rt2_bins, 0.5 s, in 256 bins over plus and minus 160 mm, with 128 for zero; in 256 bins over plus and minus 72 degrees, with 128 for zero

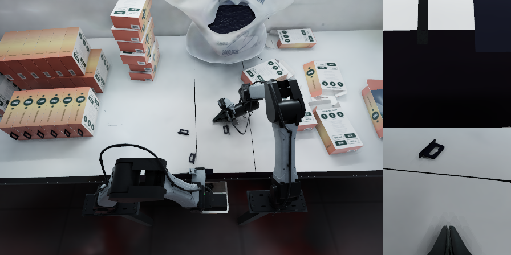R 357 -108 14, -20 90 -40, 98 21 -2, 2. L 70 -25 -60, 48 -7 -87, 0 -100 7, 3. Camera -145 -9 851, 49 1 -87, -2 -100 -2

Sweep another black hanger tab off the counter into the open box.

0 74 132 127 128 128 131 248 123 110 129 128 128 128 252
